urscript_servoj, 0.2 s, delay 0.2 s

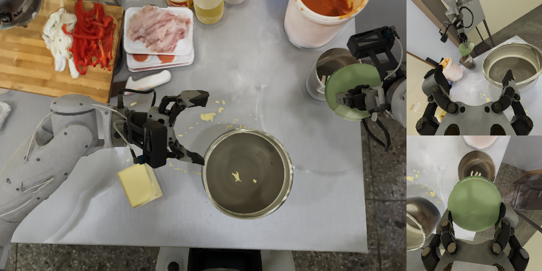R joints -8 -30 27 -104 -14 25 84, 482 -276 197, 36 9 -93, 27 -96 1, 96. L joints 33 -36 -34 -103 68 -46 26, 385 38 275, -1 -99 -14, -86 9 -51, 120. Camera 299 5 855, 13 7 -99, 1 -100 -7
servoj([-0.1334, -0.5189, 0.4667, -1.8129, -0.2436, 0.4375, 1.4682]) # right
rq_move(52) # right
servoj([0.5695, -0.6206, -0.6013, -1.7901, 1.1786, -0.8057, 0.4496]) # left
rq_move(2) # left

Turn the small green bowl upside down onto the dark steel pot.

servoj([-0.1290, -0.5297, 0.4608, -1.7926, -0.2506, 0.4332, 1.4645]) # right
rq_move(102) # right
servoj([0.5694, -0.6180, -0.5998, -1.7901, 1.1786, -0.8057, 0.4511]) # left
rq_move(0) # left
